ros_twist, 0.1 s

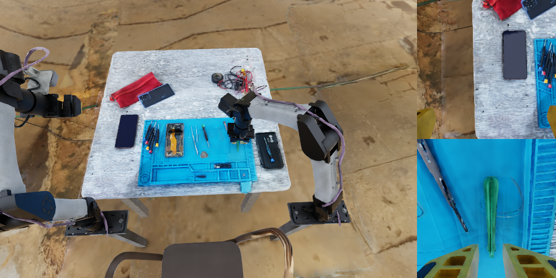R 290 -133 37, 0 0 -100, -8 -100 0, 20. L 274 439 311, 49 -2 -87, -1 -100 2, 94. Camera -170 13 876, 49 -3 -87, -5 -100 0

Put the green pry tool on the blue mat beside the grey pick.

right_twist: {linear: {x: 0.003, y: -0.002, z: -0.025}, angular: {x: 0.00, y: 0.00, z: 0.00}}
right_gripper: {position: 0.020}
left_twist: {linear: {x: 0.000, y: 0.000, z: 0.000}, angular: {x: 0.00, y: 0.00, z: 0.00}}
left_gripper: {position: 0.094}
